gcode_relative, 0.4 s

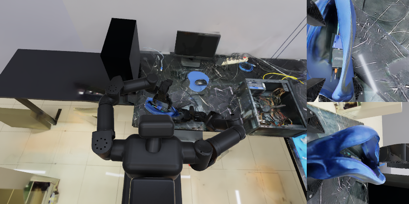R 395 -130 26, 15 93 -35, 99 -16 0, 82. L 415 -48 124, -1 -1 -100, -36 -93 1, 99. Camera -174 -4 1212, 50 2 -87, 6 -100 1

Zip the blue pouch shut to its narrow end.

T1 G91 G1 X0.3 Y0.4 Z0.5 A0.0 B0.2 C0.0 S66.0
T2 G91 G1 X3.3 Y13.3 Z33.0 A-1.1 B-1.8 C-8.5 S33.2
